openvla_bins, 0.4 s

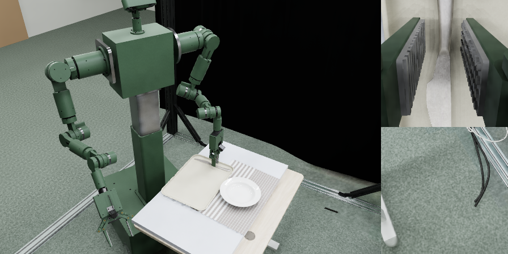R -279 469 1373, 38 92 -9, -85 31 -42, 85. L 140 203 1916, 0 82 57, -52 49 -71, 23. Base. Camera 1282, 0 -83 -56

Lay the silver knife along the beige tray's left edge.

128 128 128 128 128 128 255 136 81 109 128 128 128 190 128 128 128
